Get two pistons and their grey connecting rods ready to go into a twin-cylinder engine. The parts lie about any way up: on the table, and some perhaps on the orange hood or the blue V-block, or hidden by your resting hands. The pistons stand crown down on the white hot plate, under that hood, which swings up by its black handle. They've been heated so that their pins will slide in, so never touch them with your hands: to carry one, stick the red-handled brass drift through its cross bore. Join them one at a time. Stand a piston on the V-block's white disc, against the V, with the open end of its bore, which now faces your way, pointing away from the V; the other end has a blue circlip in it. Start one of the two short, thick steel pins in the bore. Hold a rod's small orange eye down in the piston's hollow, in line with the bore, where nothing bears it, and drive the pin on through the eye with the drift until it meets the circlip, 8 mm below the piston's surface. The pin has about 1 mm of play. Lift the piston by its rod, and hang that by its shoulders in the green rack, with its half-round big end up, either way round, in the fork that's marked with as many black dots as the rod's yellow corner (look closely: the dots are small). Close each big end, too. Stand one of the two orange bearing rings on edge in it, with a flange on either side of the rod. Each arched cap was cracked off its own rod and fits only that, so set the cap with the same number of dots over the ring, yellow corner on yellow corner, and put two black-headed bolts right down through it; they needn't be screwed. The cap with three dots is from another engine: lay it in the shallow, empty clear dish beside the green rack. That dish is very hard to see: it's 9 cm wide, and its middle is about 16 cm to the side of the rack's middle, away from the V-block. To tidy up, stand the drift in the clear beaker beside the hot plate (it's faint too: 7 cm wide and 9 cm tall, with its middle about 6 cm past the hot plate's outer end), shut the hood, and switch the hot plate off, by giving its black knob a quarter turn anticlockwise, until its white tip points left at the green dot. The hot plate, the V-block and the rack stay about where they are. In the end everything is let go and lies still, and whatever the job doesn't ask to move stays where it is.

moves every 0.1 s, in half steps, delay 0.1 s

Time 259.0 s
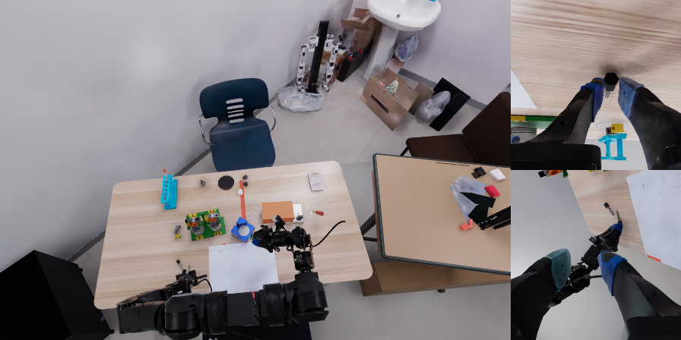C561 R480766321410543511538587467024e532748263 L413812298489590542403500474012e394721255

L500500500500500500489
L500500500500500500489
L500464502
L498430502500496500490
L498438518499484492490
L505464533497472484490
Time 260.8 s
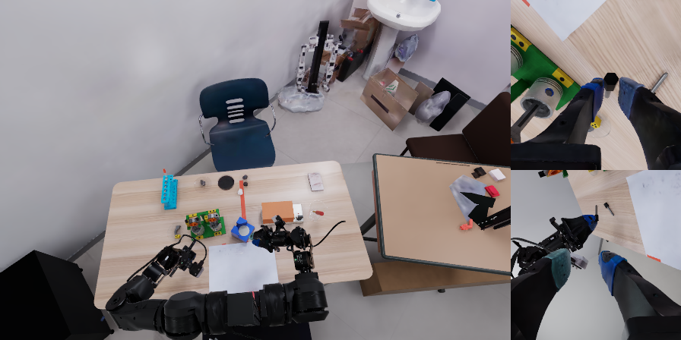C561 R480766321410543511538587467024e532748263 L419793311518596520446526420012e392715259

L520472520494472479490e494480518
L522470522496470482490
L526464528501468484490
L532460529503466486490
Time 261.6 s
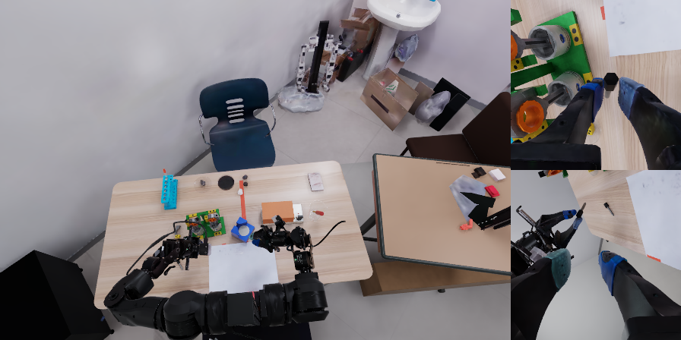C561 R480766321410543511538587467024e532748263 L432780320533590528496531405012e391713262

L522458542500472476490e498488518
L516456546500474474490e498484518
L508460545500474474490
L510462545500474472490
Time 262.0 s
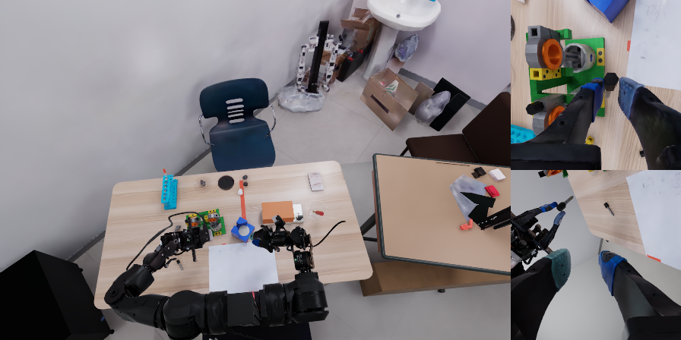C561 R480766321410543511538587467024e532748263 L437772328544583535520529406012e391712265

L512464543499476470490
L510462549501476470490
L510466549501476468490
L512470547499478468490
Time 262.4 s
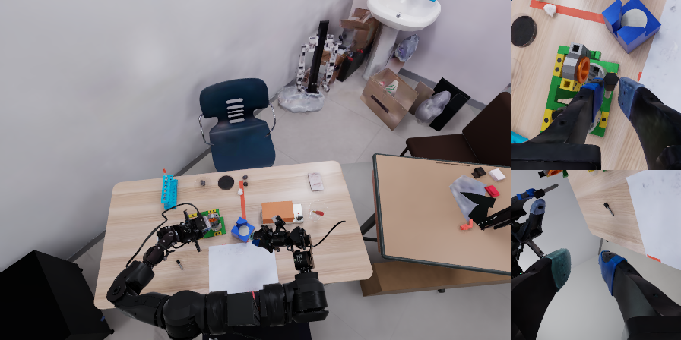C561 R480766321410543511538587467024e532748263 L441765337554573542541521411012e392713267

L512474545499478468490e506502519
L514476545501478466490e506504519
L511484539499482470490
L509488533498484476490
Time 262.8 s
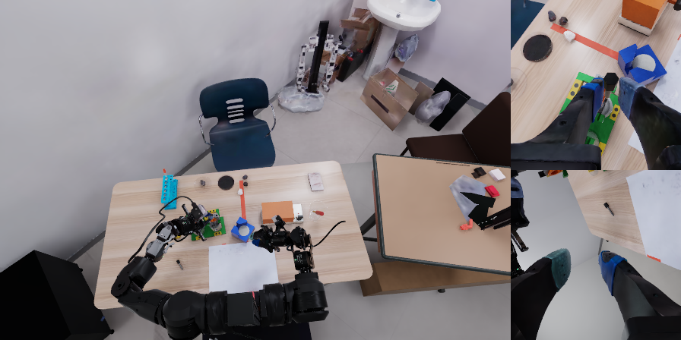C561 R480766321410543511538587467024e532748263 L444760346563559551558508419012e394715270

L506490527500486480490
L505500514499492488490
L502514504499498494490
L500518500
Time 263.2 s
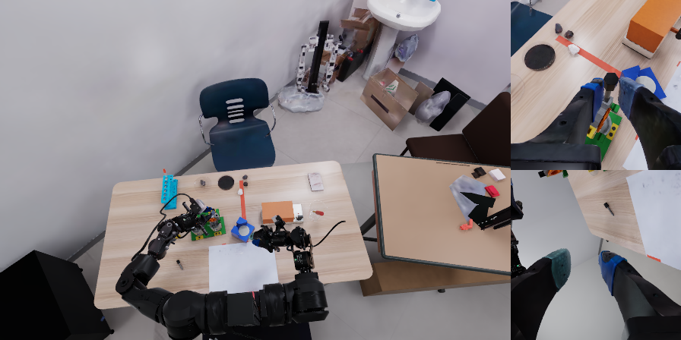C561 R480766321410543511538587467024e532748263 L446759351565552555564502423012e395717273

L500518500
L502516500498498498490
L502518498
L500518498
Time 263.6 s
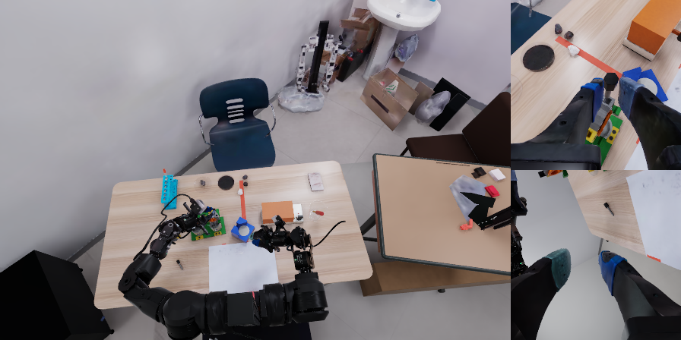C561 R480766321410543511538587467024e532748263 L446761351566550556564501423012e396718273

L500512498
L500504498
L500504496
L500504498
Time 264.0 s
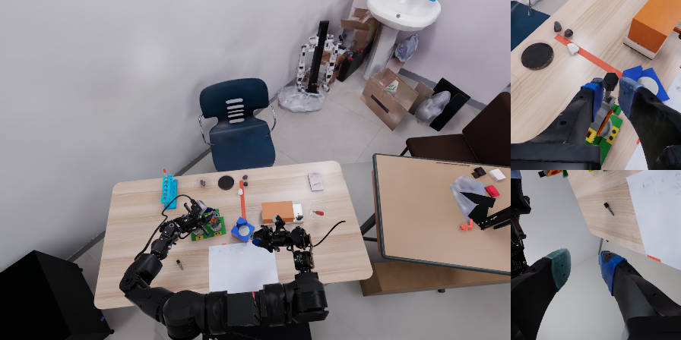C561 R480766321410543511538587467024e532748263 L446762351566551556565500424012e397719274

L500504498
L500502498
hold
hold
hold
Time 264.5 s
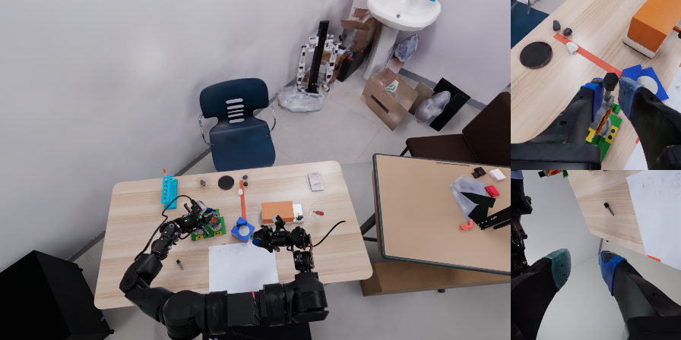C561 R480766321410543511538587467024e532748263 L446763351566551556565500424012e397719273

hold
L500504502
L498510502500498498490
L500516500
L500520498
L502520500
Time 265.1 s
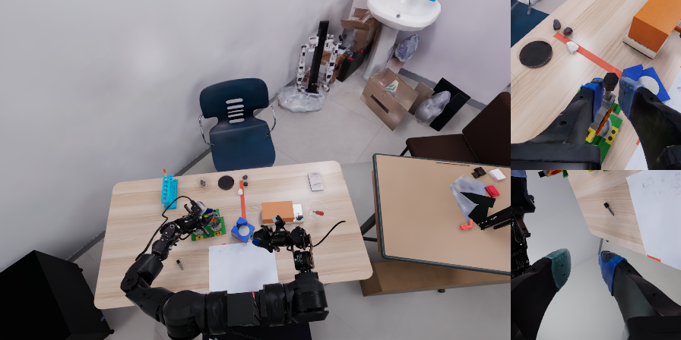C561 R480766321410543511538587467024e532748263 L446765351566550556565499424012e397720274

L500518500
L500514498
L500514498
L502516498
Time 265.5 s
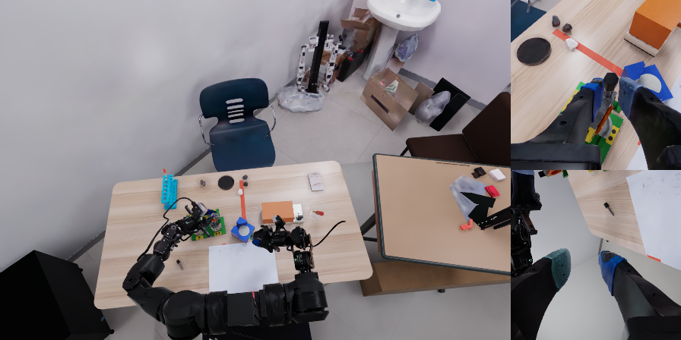C561 R480766321410543511538587467024e532748263 L446767351566550556565500424012e398721274

L500518500
L500516500
L500508500
L500504498
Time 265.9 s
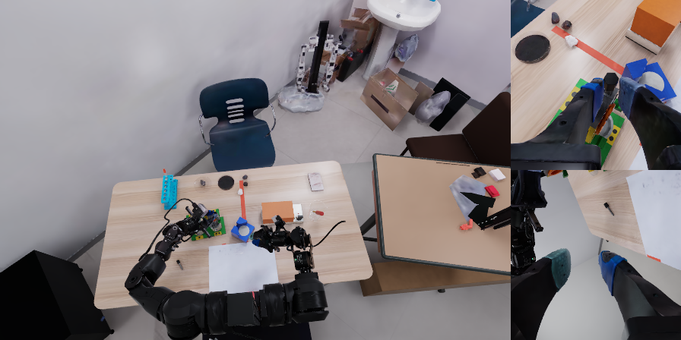C561 R480766321410543511538587467024e532748263 L446770351566550557566500424012e399722274

hold
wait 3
L500502500498500500514
L500500500498500500511
L500500500500500500507
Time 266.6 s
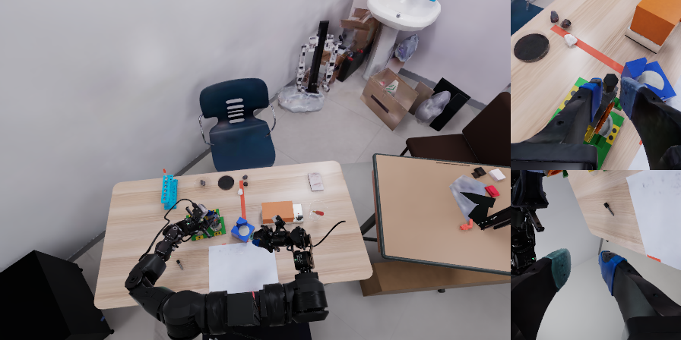C561 R480766321410543511538587467024e532748263 L446770351566550556565499424018e399722274

hold
hold
hold
L481476486
L462450473
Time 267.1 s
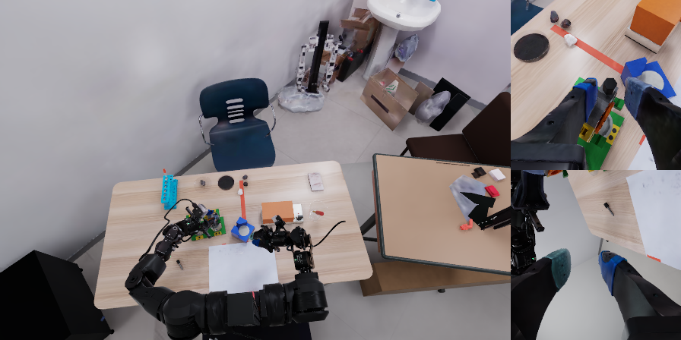C561 R480766321410543511538587467024e532748263 L446770351566550556565499424022e398721274

L447450487497486508500
L451456512495474514500
L456464516493470513500
L454464518493470513500
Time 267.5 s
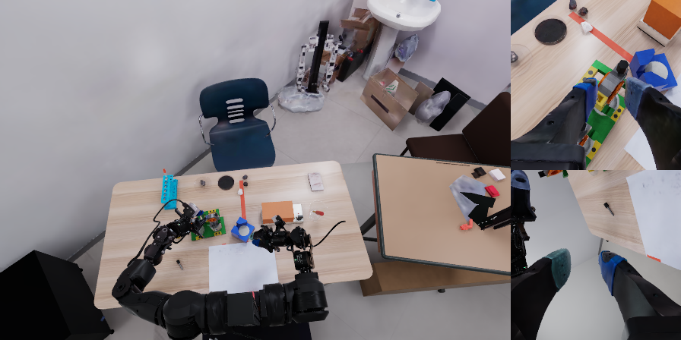C561 R480766321410543511538587467024e532748263 L436763349555557561575500433022e394715269

L453474510491470513500
L453478508491470511500
L452488500487468509500
L452490496487468509500
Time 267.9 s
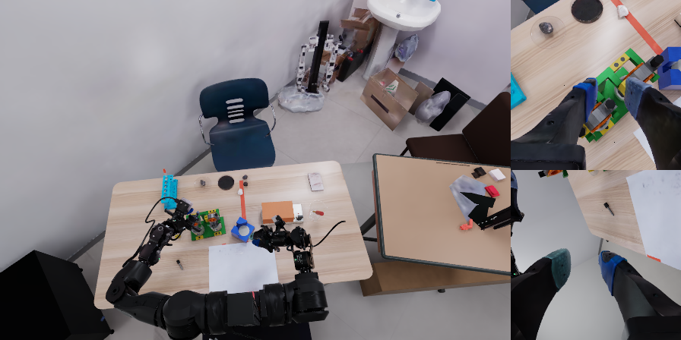C561 R480766321410543511538587467024e532748263 L426760351535567566588502452022e392712267

L453498490485470507500
L455502486484470505500
L456514476482470504500
L458522472482470502500
